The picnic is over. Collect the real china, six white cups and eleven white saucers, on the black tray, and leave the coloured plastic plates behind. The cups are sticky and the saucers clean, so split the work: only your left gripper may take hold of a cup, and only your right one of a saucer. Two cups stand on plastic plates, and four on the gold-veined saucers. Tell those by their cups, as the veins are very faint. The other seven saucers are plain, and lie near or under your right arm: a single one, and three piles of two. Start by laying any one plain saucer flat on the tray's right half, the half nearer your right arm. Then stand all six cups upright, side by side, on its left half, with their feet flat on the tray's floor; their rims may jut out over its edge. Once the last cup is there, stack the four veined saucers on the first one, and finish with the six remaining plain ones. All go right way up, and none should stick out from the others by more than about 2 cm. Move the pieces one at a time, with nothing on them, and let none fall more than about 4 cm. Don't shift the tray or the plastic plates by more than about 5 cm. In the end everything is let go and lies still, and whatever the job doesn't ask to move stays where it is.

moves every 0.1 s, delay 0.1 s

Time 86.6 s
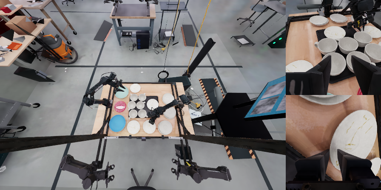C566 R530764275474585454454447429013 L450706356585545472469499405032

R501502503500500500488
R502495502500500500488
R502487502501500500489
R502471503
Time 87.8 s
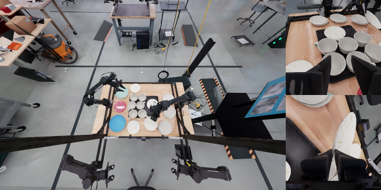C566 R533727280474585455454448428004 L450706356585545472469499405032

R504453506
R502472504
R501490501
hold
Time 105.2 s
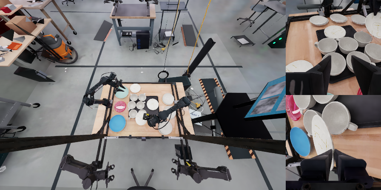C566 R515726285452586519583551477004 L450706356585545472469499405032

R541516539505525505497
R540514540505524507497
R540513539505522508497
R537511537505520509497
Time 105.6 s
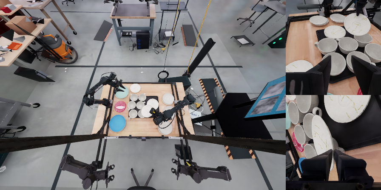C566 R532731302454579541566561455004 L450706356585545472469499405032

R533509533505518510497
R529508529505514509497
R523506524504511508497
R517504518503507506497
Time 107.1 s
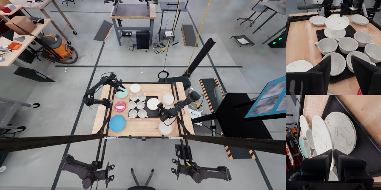C566 R546740319454568557542573446004 L450706356585545472469499405032

R500520507498500500497
R500520506
R499517505
R498514504
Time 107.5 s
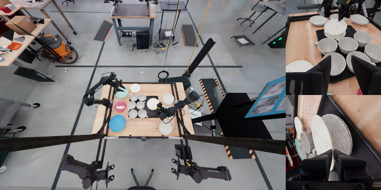C566 R546746321454569556541572445004 L450706356585545472469499405032

R498510502
R500507501
R500505501496500497514
R499505502492500494507
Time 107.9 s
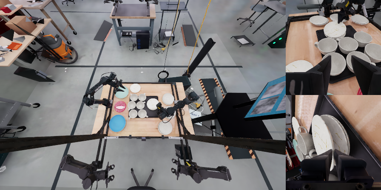C566 R545749321455570555542571443006 L450706356585545472469499405032

R499509501490500493509
R499513501490500492500
R501506499490501492508
R502498497490500492506
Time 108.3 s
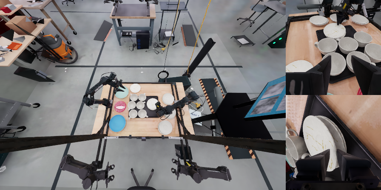C566 R545753322463582544548558434017 L450706356585545472469499405032

R505491494494499495509
R509489492498500498506
R506478492500500500508
R504468496500500500505
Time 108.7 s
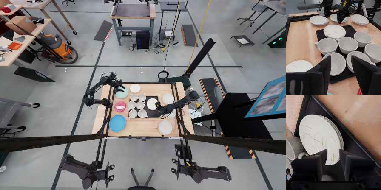C566 R547747319466585540550552431027 L450706356585545472469499405032

R502462498
R504463498
R502478498
R501494499
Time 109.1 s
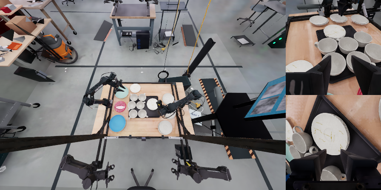C566 R548734318466585540551553432030 L450706356585545472469499405032

hold
hold
hold
R498501500498502500500
R490501501494508501500
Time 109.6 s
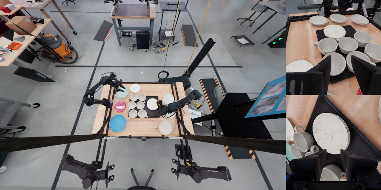C566 R548734318466585540550552431030 L450706356585545472469499405032

R480502502489516503500
R468501506483523505500
R459503511479529506500
R450504519475535508500
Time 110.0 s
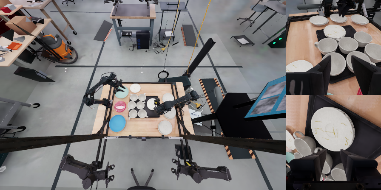C566 R536735321472591530524537410030 L450706356585545472469499405032

R443505528473539509500
R439506540471542510500
R438507553471543512500
R442509566471544512500
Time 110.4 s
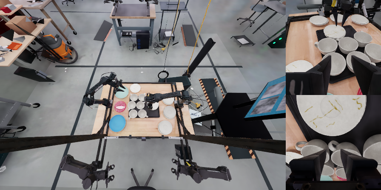C566 R513739336471595511465500407030 L450706356585545472469499405032

R448510575471543512500
R458511582471541513500
R468511585473538513500
R479511582476534512500
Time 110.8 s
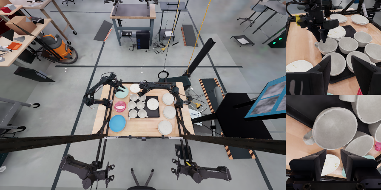C566 R496744368456590496423460450030 L450706356585545472469499405032

R489510574479529510500
R496508562483523509500
R500506548488516507500
R500503528493509504500
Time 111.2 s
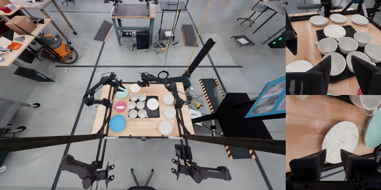C566 R493749394444582493418443490030 L450706356585545472469499405032

R500501510497504502500
hold
hold
hold
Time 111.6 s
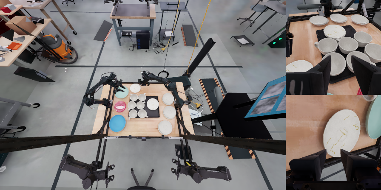C566 R493749396442581493419442494030 L450706356585545472469499405032

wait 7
R500507500
R499513499
R500517500
R500518500
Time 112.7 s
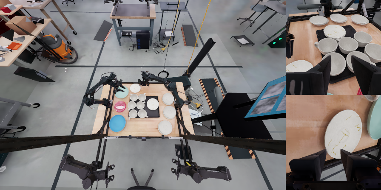C566 R493753396442581493419442494030 L450706356585545472469499405032

R500518500
R499517499
R499516500
R499515500
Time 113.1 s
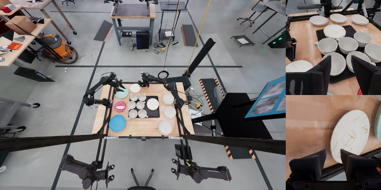C566 R493760396442581493419441494030 L450706356585545472469499405032

R494511499
R489508498
R488506498500499500491
R491506500500500500491
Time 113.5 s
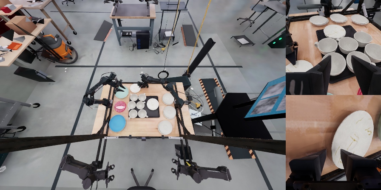C566 R490763395442581492419441494027 L450706356585545472469499405032

R497505500500500499483
R502504501500500499488
R503503501500500500484
R504504500499500500488
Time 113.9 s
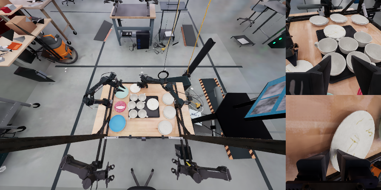C566 R489764395442581492419441494013 L450706356585545472469499405032

R503496500500500500488
R502489500500501499489
R510476501
R519467502500500499491
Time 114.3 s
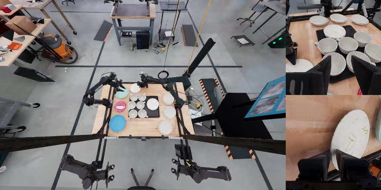C566 R490759395441581492420441494008 L450706356585545472469499405032

R523462503500500499493
R523462504
R522460503
R521457503
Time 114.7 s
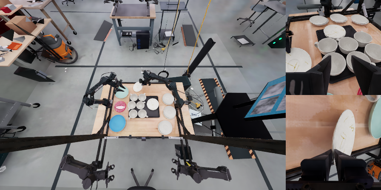C566 R500745397443582492418443494003 L450706356585545472469499405032

R521459502
R521459502
R512474502
R503490500
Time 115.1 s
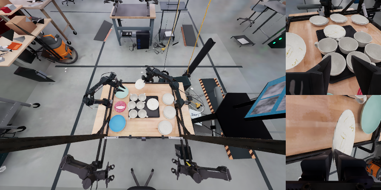C566 R507730398443582492419442494003 L450706356585545472469499405032

hold
hold
hold
R501500499500499501498
R506502494500496500498
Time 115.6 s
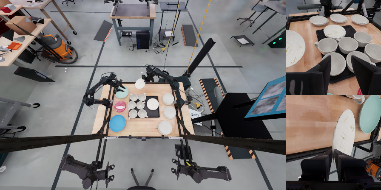C566 R507730398443582492419442494003 L450706356585545472469499405032

R511504485499491499498
R517506478498486499498
R522507472496483499498
R526507468496481500498
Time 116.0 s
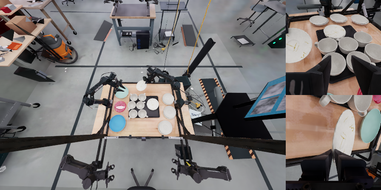C566 R513732390446582480420442482003 L450706356585545472469499405032

R529506463496479502498
R531504459495478504498
R532502456494478506498
R533500456493479508498
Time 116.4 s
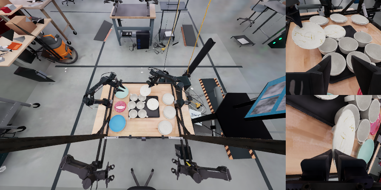C566 R526733374451577458431437464003 L450706356585545472469499405032

R532499457492481509498
R530496459492483510498
R528496462493485510498
R525495466494487511498
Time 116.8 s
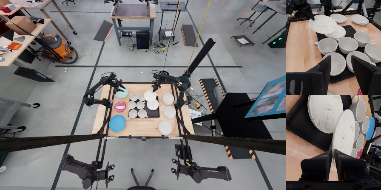C566 R538732357454565439451424457003 L450706356585545472469499405032

R521494470494490510498
R517495475495493508498
R513496482497495506498
R507497489498497504498
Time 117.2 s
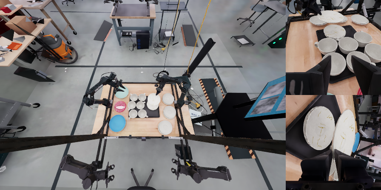C566 R544730347454555430465417457003 L450706356585545472469499405032

R503498496
hold
hold
hold
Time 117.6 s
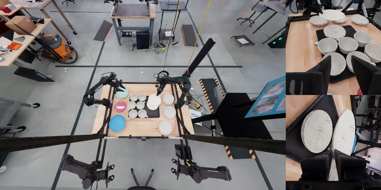C566 R545729346454554430467416457003 L450706356585545472469499405032

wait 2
R499511498
R497522496499500499498
R497527495
R497527495500500498498
R496526495500500498498
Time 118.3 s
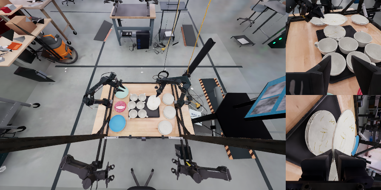C566 R544738344455554429466416458003 L450706356585545472469499405032

R497527495
R497527495499500498498
R497528494
R497521495
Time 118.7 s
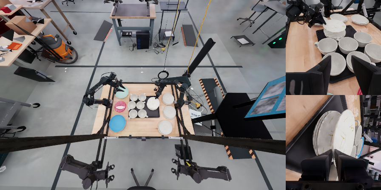C566 R543749342456554429464416458003 L450706356585545472469499405032

R498516497
R499509499
R500506499
R499503499507500495514
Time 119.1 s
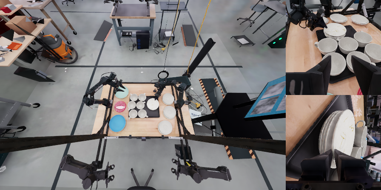C566 R543754341456555429464416458003 L450706356585545472469499405032

R499500498513500490507
R498499498516501489510
R500500499516500489500
R501498501516500489508
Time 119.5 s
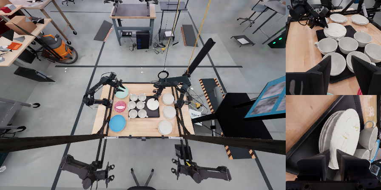C566 R543754341465573441453432444015 L450706356585545472469499405032

R501495503516500489505
R504491506509500494509
R506488509503500498507
R506480510500500500508
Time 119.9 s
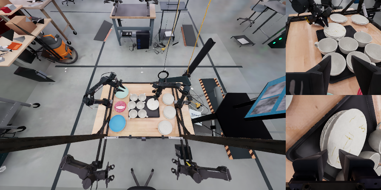C566 R544750344472583452448444435026 L450706356585545472469499405032

R504471507
R502480504
R502495502
R500501501
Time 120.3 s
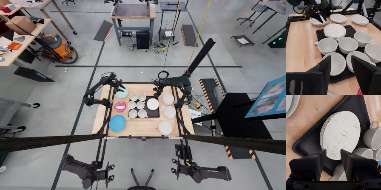C566 R545743345472583451448444435030 L450706356585545472469499405032

hold
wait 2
R502502503
R509504511502500500500
R519506521503500500500
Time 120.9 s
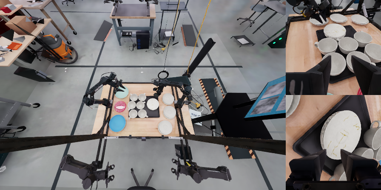C566 R546744347472583452448445435030 L450706356585545472469499405032

R529507529504500500500
R538508532504499499500
R546509533503499499500
R551510531502498499500
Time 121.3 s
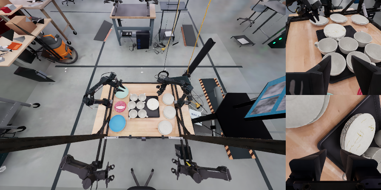C566 R561747360473586456448448432030 L450706356585545472469499405032

R556509526
R557507519501497500500
R555506512500497501500
R551505506499497501500
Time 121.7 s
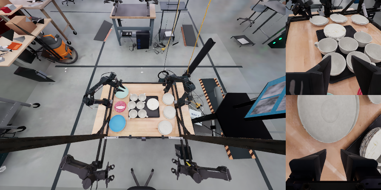C566 R583750368474586456451449430030 L450706356585545472469499405032

R545504502498497502500
R537502498498497502500
R527501497499498502500
R516501498
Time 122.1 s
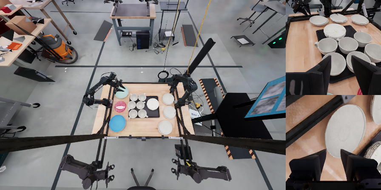C566 R599751368473584453455446430030 L450706356585545472469499405032

R506500499
hold
hold
hold
